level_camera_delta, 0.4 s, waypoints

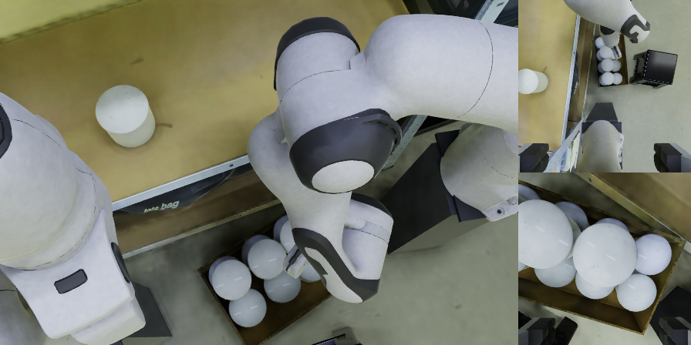R 129 1144 198, 12 99 -5, 60 -4 80, 77. L -158 503 89, -2 100 2, 47 2 -88, 78. Camera 1409, 0 95 30, 100 0 0

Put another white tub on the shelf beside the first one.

R509586500500495500501 L500500500500500500501
